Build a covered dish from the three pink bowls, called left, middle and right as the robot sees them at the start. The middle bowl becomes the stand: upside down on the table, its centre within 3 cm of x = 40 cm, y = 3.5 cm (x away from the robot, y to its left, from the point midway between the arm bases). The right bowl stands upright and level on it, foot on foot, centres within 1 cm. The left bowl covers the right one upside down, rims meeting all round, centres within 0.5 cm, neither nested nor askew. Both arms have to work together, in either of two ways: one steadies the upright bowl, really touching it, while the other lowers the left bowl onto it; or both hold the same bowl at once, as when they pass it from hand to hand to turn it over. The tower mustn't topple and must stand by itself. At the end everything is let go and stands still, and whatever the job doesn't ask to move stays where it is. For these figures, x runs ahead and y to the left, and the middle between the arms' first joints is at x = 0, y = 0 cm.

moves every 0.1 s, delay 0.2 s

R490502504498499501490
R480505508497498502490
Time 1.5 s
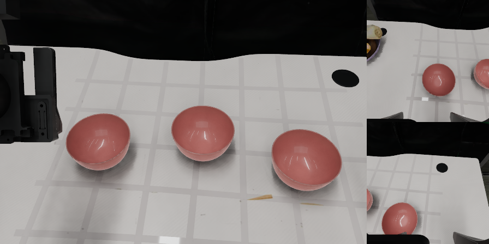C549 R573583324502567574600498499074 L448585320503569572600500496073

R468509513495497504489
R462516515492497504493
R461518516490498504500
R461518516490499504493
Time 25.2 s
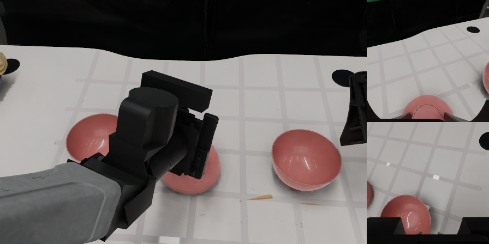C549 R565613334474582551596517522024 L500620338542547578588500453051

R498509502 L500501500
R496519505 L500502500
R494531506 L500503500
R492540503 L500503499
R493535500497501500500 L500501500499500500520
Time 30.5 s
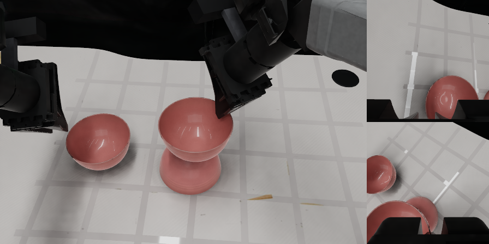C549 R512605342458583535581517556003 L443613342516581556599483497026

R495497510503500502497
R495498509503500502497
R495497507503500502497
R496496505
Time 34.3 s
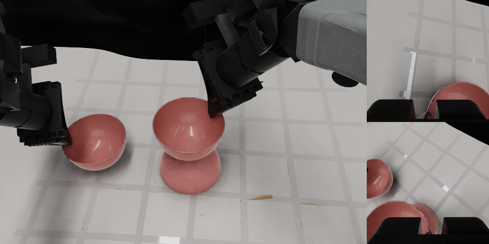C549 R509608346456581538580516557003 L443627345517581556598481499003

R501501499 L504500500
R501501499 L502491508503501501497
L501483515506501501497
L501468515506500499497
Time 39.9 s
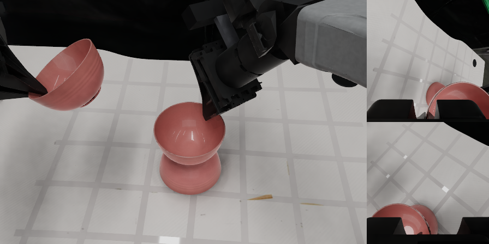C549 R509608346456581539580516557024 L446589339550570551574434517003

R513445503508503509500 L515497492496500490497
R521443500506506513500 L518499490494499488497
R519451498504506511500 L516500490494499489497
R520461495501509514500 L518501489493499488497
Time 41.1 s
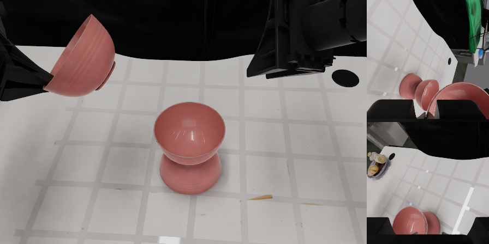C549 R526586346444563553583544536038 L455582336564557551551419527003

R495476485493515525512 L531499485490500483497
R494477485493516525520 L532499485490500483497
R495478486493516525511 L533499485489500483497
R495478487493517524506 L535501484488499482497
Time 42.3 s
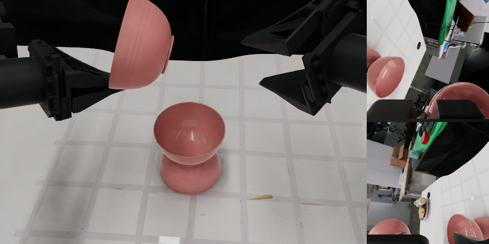C549 R522572338443529577542591497074 L481576330580530552513407534003

R502485498496514516500 L523513489482498490497
R503485498498513515500 L521514492486497491497
R502486497498512515500 L523514491488498492497
R503488497498510512500 L519515491487498494497
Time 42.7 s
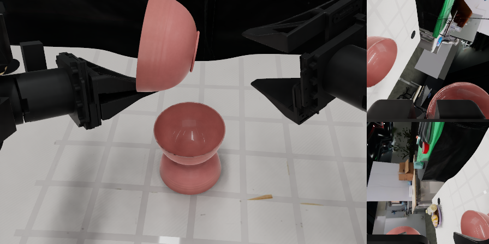C549 R520569336450523583523597487074 L491574327584522550500409541003

R504489498498509510500 L515516493488498495497
R503489498499508509500 L513515495490498496497
R503488497500507508500 L513515494491498496497
R503488497500507508500 L512516494491499497497
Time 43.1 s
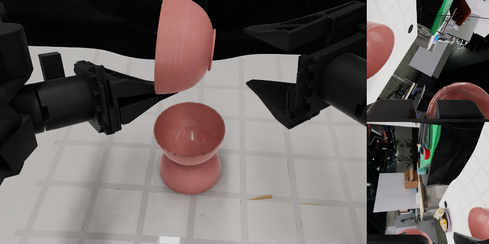C549 R520568335455521587512598483074 L497573325585518550493411545003

R503489497501506507500 L510516494492499498497
R503490497501505507500 L510516494493499498497
R503491497500505506500 L511516494493499498497
R503491497500504505500 L509516494493499499497
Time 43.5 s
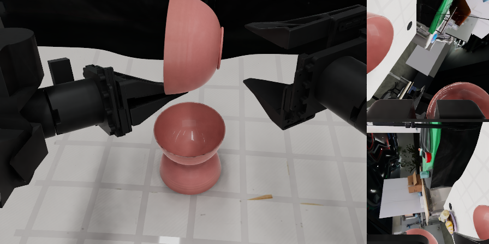C549 R520566335458519589505598481074 L499573325585516550489412547003

R502491497501503504500 L506516495493499499497
R503492498501503503500 L504516496494499500497
R503493498501502502500 L504516495495500500497
R502493497 L504516495495500501497
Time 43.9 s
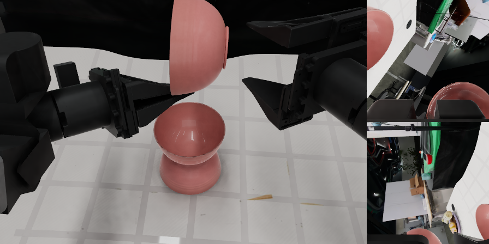C549 R520566335460518590502598481074 L501573324585515550487414549003

R502493497 L504516494495500501497
R502494497 L503513496496500501497
R501497499 L502509498
L501504499
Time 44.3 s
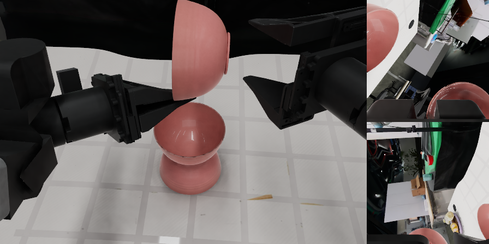C549 R520564334461517590500598481074 L502575324585517550487415551003

L500503500
L500502500
hold
hold
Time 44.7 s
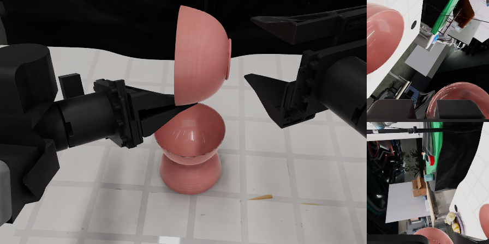C549 R520564334461517591499598482074 L502576323585518550487415552003

R495500497
R491499495500498501500
R488499493
R490498494
R493498496500499501500
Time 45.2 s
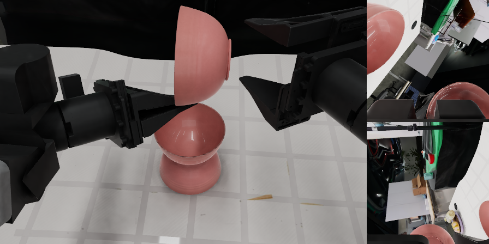C549 R518564333460517590500598482074 L502577323585518550487416552003

R495497497
R496497497501500501500
R494496496
R495497497501500501500
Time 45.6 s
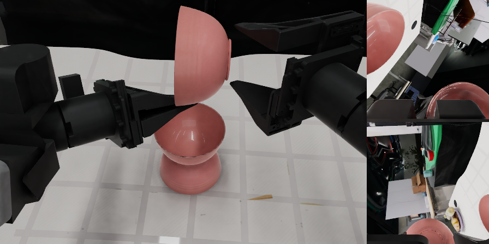C549 R515564331458517589499598481074 L502577323585518550487416552003

R496496497501500502500
R496496497
R498496498
R499496499
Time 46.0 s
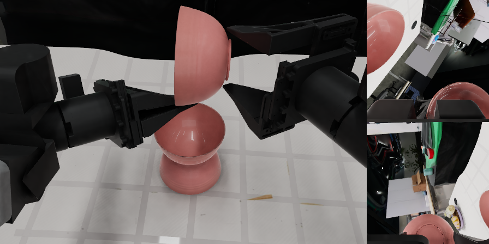C549 R513564330457517589499598481074 L502577323585518550487416552003

R501496500
R501496500
R501496500
R501496500
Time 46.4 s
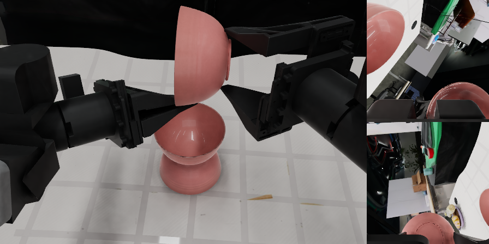C549 R512564330457517589498598481074 L502577323585518550487416552003

R500496500
R500498500
hold
hold
hold
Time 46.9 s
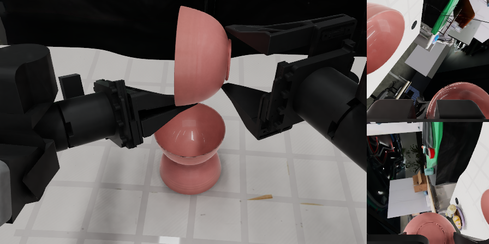C549 R512563330457516589498598482074 L502577323585518550487416552003

hold
R500500500500500500463
R499500500500500500463
R499499500500500500477
R498499499500499500488
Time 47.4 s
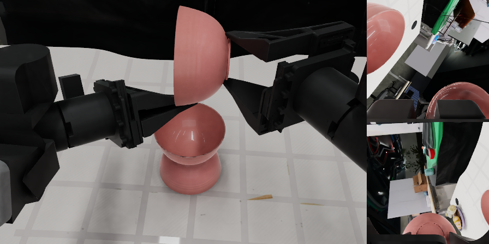C549 R513563330458516589498598482054 L502577323585518550487416552003

R497499499500499500488
R498499499500499500488
R498499499
R498499499
R498499499
R498499499
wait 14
R499500500 L500500500500500500521
L500500500500500500521
L500500500500500500532
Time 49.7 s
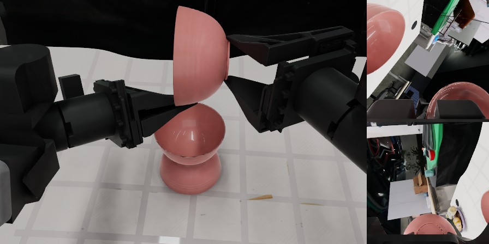C549 R513564330459516590498598482049 L502577323585518550487416552004

R507500505500504500490 L499500501499499500512
R509500507500505500490 L489499501499499500507
R509500507500505500490 L479498501
R512500506501503497490 L466499499500499502500
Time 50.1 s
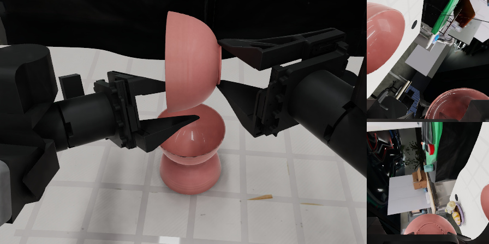C549 R510564328455516588498598481049 L502577323585518549488416553039

R515500504502501494490 L456498498502498503500
R515499502503499493490 L458493496505499504500
R507497500507495489490 L461492492507500509500
R499496499509492485490 L462493491509499514500
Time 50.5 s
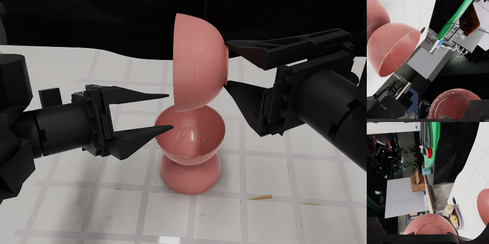C549 R513565329457518589500598480049 L494581323584524549488421560039

R496497498508492485490 L469489494514500514500
R494501500508491482490 L471489497516500515511
R492506503509490479490 L472492498514499516511
R491510505509489476490 L474493500513498514518
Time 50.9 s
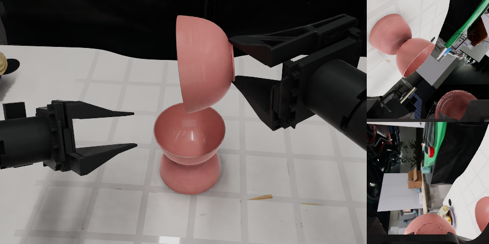C549 R514564330455517588511598486049 L482585319581534548493425566039

R490513505509488474490 L478493502513498513510
R490513505510488474490 L484490504511498510506
R490511506511488474490 L489489505509498508500
R490511505511488474490 L491487506508497506500
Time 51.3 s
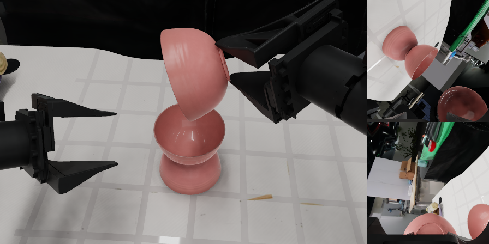C549 R511565331450521584534594497049 L476587316578541548502422563063

R490512506511488473490 L492487506507497505500
R490512506511488473490 L492487506506497504500
R489512505511487473490 L492487506506497504500
R487512503511487474490 L494488505505497503500
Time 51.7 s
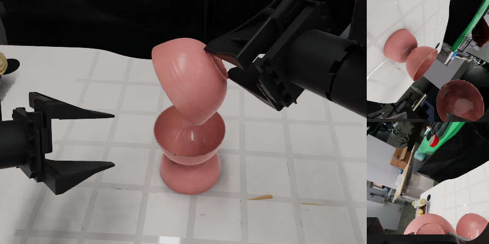C549 R509567333448526581556582509049 L475587316577542549504421561062

R487512504511487474490 L496493503503498502500
R487512504510487474490 L498498501
R489513506511487473490
R490512507511487474490
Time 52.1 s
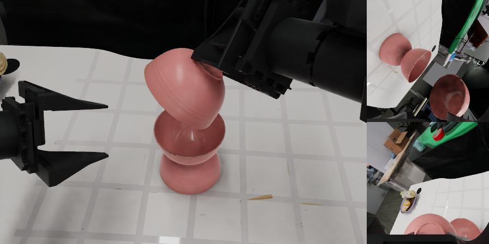C549 R507569334446532578571567522049 L473584318575541552506418557062

R490512507511488474490
R490513507511488474490
R490513507512489473490
R492516508512489473490
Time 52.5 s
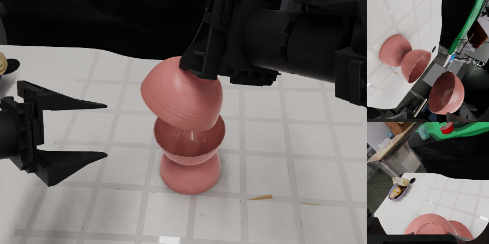C549 R502571335444540573581544539049 L473584318574542553506418557062

R493519509512489473490
R497523508509492477490
R499525507507494482490
R501524505505496486490
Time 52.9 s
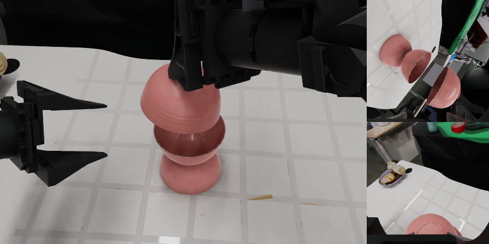C549 R499574336445545571583519552049 L473584318574542553506418557062

R501524504504497489490
R500524503502497491490
R500529501500498492490
R500533499499498492490
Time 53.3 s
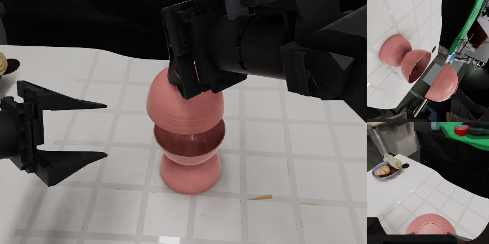C549 R499576337447546571582508556049 L473584318574542553506418557062

R500535499498499492490
R500534498498499492490
R501530499498499493490
R501526498498499494490
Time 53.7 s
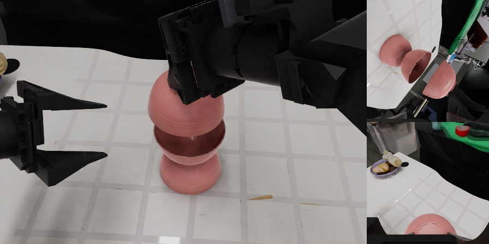C549 R499578337447546572582504558049 L473584318574542553506418557062

R501524499498499495490
R501523499498499495490
R501523498497499495490
R501523498497500495490
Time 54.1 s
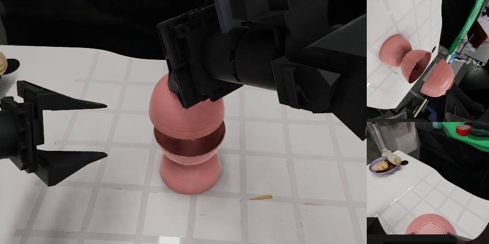C549 R499580337448546572581502558049 L473584318574542553506418557062

R501520498498500496490
R500513499499500497490
R500505500
hold
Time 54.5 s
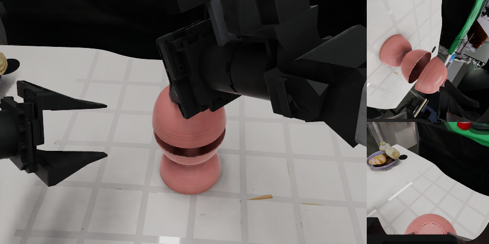C549 R499585337449550570581501558049 L473584318574542553506418557062

R500498500
R500498500
hold
hold
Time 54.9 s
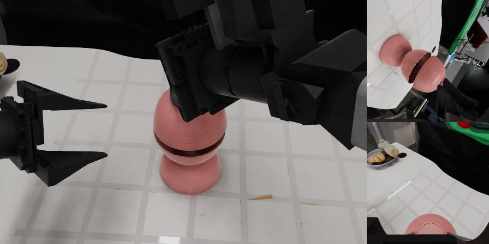C549 R499586337450550570581500558049 L473584318574542553506418557062

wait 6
R500500500501500501490
R500501500502500501490
R501503499502500501490
R501502498
R501498499
R501495499
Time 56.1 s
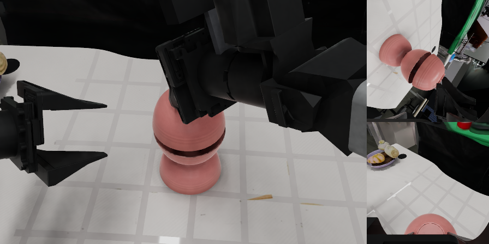C549 R499588337449549571581500558049 L473584318574541553506418557062

R501495499
R501495499
R501495499
R501495499
